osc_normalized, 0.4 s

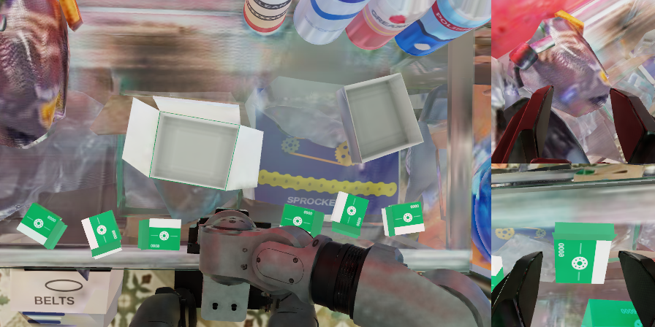R 226 -11 13, -2 -1 -100, 7 100 -1, 57. L 334 271 161, 62 -35 -71, -56 -82 -9, 45. Camera 301 3 699, 1 -5 -100, 3 -100 5

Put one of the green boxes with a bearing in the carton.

[0.001, 0.001, 0.003, -0.012, 0.006, 0.000, 0.33, -0.167, -0.274, 0.005, 0.194, -0.043, -0.386, -0.10]
